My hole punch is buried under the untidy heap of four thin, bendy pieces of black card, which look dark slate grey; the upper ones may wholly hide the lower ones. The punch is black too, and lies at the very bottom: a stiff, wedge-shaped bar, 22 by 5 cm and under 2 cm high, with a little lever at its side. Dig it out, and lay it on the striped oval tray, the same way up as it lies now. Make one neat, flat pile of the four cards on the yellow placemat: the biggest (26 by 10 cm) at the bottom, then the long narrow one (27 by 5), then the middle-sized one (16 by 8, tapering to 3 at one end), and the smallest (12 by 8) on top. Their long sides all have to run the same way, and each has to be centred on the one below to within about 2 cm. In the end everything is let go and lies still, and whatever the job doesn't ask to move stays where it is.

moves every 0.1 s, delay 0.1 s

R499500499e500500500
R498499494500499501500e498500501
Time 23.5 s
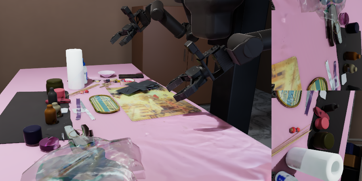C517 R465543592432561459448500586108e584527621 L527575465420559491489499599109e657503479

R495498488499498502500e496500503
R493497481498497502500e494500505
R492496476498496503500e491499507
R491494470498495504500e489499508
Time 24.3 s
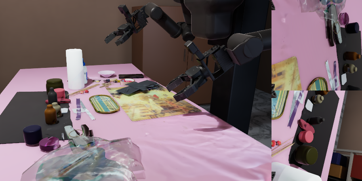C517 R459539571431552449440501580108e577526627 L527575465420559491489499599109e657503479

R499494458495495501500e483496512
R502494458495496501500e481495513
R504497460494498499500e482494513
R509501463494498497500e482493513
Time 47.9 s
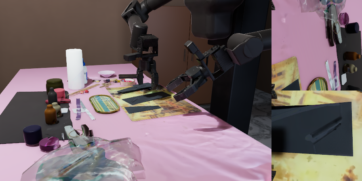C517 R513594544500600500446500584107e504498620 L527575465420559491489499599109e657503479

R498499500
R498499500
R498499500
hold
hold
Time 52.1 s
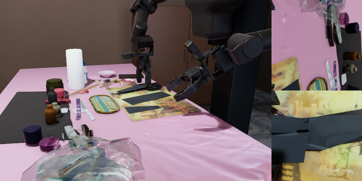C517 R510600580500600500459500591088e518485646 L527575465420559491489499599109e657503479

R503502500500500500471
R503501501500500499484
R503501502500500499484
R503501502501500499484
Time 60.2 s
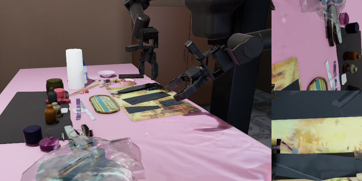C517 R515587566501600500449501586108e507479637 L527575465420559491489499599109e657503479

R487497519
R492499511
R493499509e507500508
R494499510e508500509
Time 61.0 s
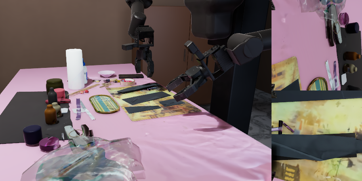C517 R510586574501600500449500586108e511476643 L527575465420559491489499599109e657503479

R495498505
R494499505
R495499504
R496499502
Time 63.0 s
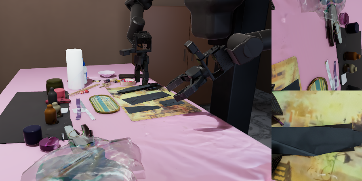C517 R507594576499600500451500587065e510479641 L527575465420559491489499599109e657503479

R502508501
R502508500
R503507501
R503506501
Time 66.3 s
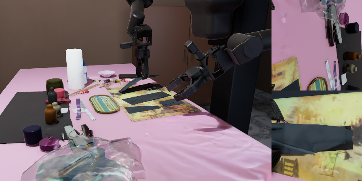C517 R507585576500600500451500587049e513475645 L527575465420559491489499599109e657503479

R501492489496499507490
R502484477493499513490
R510485470492499512490
R511490468492498511490
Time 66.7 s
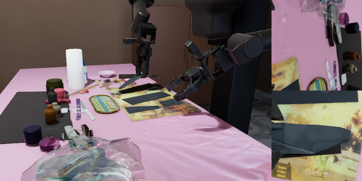C517 R506580568485599492451499587049e513476644 L527575465420559491489499599109e657503479

R513497467496498505490
R514501467
R509500465499498499490
R507500465
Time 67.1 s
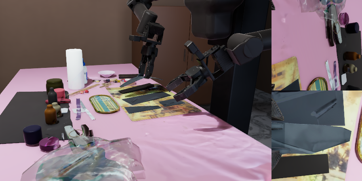C517 R510579555481597489449500586049e508482637 L527575465420559491489499599109e657503479

R507503466500498500490
R508505465e488522468
R510515473e495524474
R512524481
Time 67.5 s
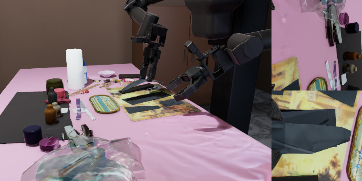C517 R512581542480597488447500585049e503489626 L527575465420559491489499599109e657503479

R512530494501499498490
R512532502502499497490
R509529506504500495490
R509525505505500492490
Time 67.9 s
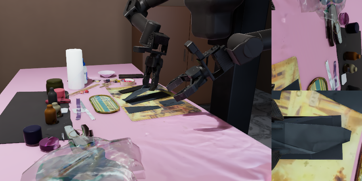C517 R515591541483598490447500585049e503494621 L527575465420559491489499599109e657503479

R506519503504500493490
R503515502503500495490
R503510501502500497490
R502507501
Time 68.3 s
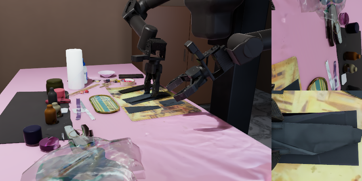C517 R517599542492600495447500585049e502496617 L527575465420559491489499599109e657503479

R503504500500500499516
R502502501500500499516
R502501501500500500513
R501501501500500500506
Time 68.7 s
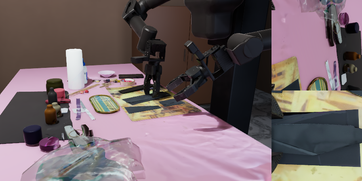C517 R518600542492600495447500585062e502497617 L527575465420559491489499599109e657503479

R502501501
R502501501
R501501501
hold
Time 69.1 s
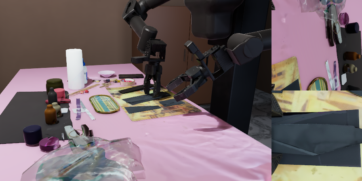C517 R518600542492600495447500585064e502497617 L527575465420559491489499599109e657503479

R500491499
R500482497
R495473488500500500540
R492470480500500501540
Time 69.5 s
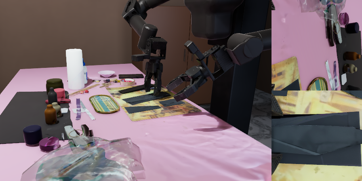C517 R519596542493600496447500585068e502495617 L527575465420559491489499599109e657503479

R493480483499499502535
R497492491498499501518
R498498498499500500507
R498499499
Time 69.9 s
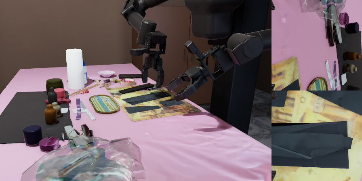C517 R517590538493600495447500585108e500494615 L527575465420559491489499599109e657503479

R498499499
R498499499
R498499499
R499499499
hold
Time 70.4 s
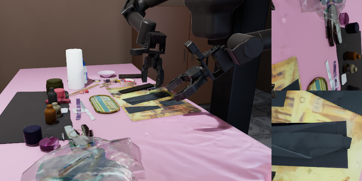C517 R517590537493600495447500585108e500494614 L527575465420559491489499599109e657503479

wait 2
R496501486501503499500
R493502472501506498500
R491502463501507498500
R492503465501507498500
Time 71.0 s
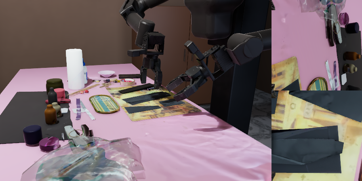C517 R514590529495600497452500588108e498495607 L527575465420559491489499599109e657503479

R492503465501506498500
R493503465501506498500
R496501479500504499500
R497501482500504499500
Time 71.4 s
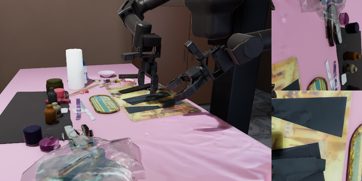C517 R511591517496600498459501591108e497497596 L527575465420559491489499599109e657503479

R497503481501505498500e498498477
R497502478501504499500e498496474
R496501488
R498502491501502499500
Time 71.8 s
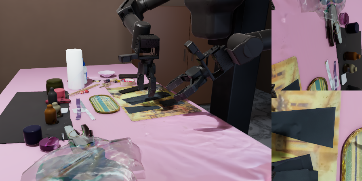C517 R510591509498600498464501593108e497497588 L527575465420559491489499599109e657503479

R499503491
R499501489500502499500
R500501491
R500501492501502499500
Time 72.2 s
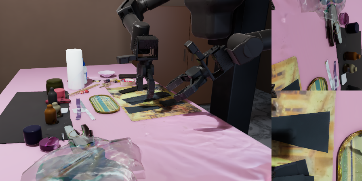C517 R508592506499600499467500594108e497497584 L527575465420559491489499599109e657503479

R501501493
R500501494
R500501495500501499500e499496492
R501501495e499495492
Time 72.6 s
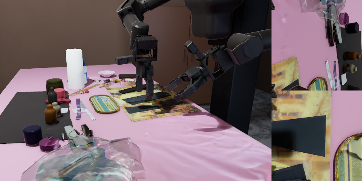C517 R508592504500600500468500595108e498497582 L527575465420559491489499599109e657503479

R499501498
hold
R501501500
R502501500
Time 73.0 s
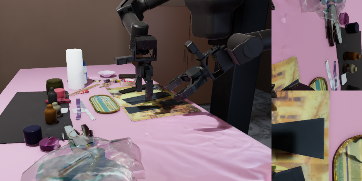C517 R508592503500600499469501595108e497496581 L527575465420559491489499599109e657503479

R502501501
hold
hold
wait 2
R495509498500501500480
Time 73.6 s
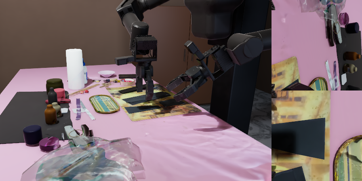C517 R508592503500600500469500595108e497496580 L527575465420559491489499599109e657503479

R490517496500501500480
R492520498501500500476
R496519499501500500485
R500516499500500500493
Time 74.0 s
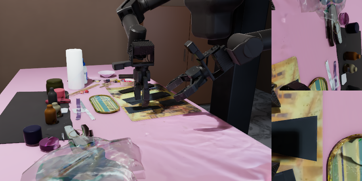C517 R505599501500600500470500595083e499498578 L527575465420559491489499599109e657503479

R501513500
R501509501
R501506501e506510501
R501503500500499500465e505509502
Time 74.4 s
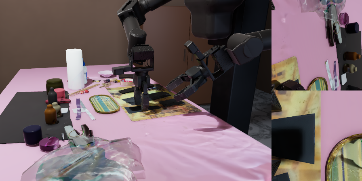C517 R505602502499600500469500595082e500500577 L527575465420559491489499599109e657503479

R502501500500500499465
R499500500500500500472
R499502502501500500484
R499502502501500500484
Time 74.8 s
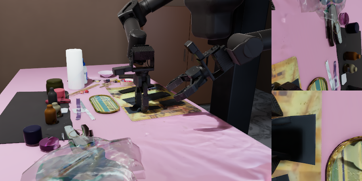C517 R505602501500600500469500595063e501501577 L527575465420559491489499599109e657503479

R499502502500501500484
R499495502
R499488502
R500471499
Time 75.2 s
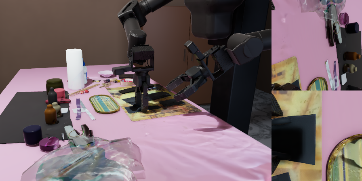C517 R505601502500600500469500595063e500500578 L527575465420559491489499599109e657503479

R498458497
R497470496
R497489497
R499498499
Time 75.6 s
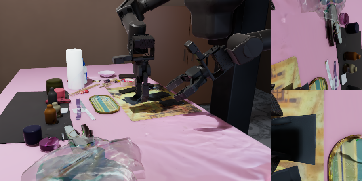C517 R505591502500600500469500595063e498497581 L527575465420559491489499599109e657503479

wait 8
R503500513500497500490
R505500526500495500490
R506501534501494500490
R507501534501494500490
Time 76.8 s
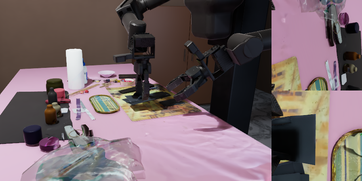C517 R506590508500600500466500594063e497496586 L527575465420559491489499599109e657503479

R507501533500494500490
R507501534500494500490
R507501534500494500490
R507501533500494500490
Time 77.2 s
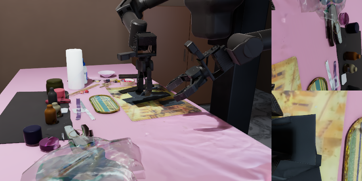C517 R509590522500600500457500590063e496494599 L527575465420559491489499599109e657503479

R507502534500494500490e499490525
R507504533501493500490e500490525
R506509530501494500490
R506514525500495500490
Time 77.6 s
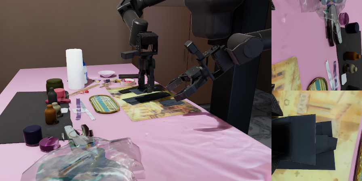C517 R511591533499600500450500587063e496491607 L527575465420559491489499599109e657503479

R506519518500497499490
R505521511
R503518506
R504515503
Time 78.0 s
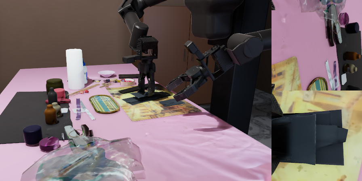C517 R512598539500600499447500585063e498492611 L527575465420559491489499599109e657503479

R504511501
R503508501
R502505501501500500518
R502503501501500500518
